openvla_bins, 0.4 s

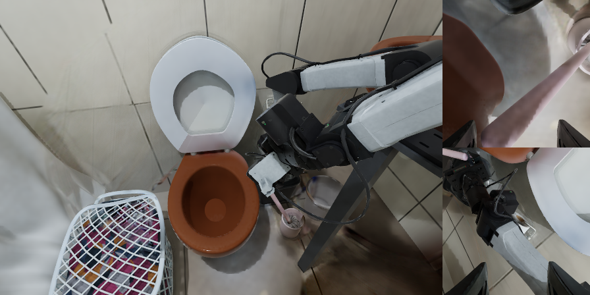R 138 3 565, -4 -3 100, -74 -67 -5, 45. L 197 153 966, -9 69 72, 91 34 -21, 60. Camera 1122, -4 -69 -72

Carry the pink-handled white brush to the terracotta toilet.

128 128 128 128 128 128 114 146 129 113 108 144 114 120
